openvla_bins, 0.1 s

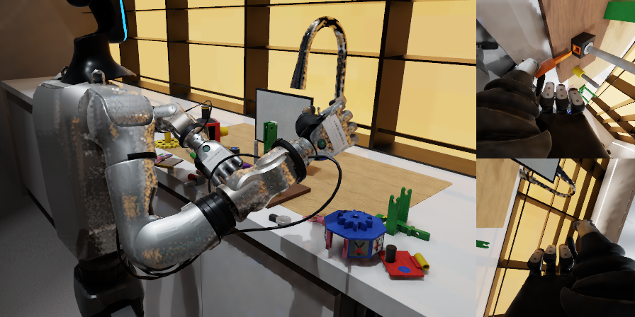R 144 -87 680, 2 -56 83, -94 28 21, 24, tips -5 -76 141, -4 -115 143, 3 -82 91, 19 -84 92, 32 -91 85. L -25 73 883, 25 82 52, 61 29 -74, 14, tips -1 88 135, -1 118 138, 6 89 85, 19 95 84, 32 100 78. Camera 378, 0 -94 -33

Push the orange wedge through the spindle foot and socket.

128 128 128 128 128 128 90 128 128 128 128 128 128 128 128 128 128 128 128 128 128 128 129 127 129 129 128 126 0 128 128 128 128 128 128 128 128 128 128 128 128 128 128 128
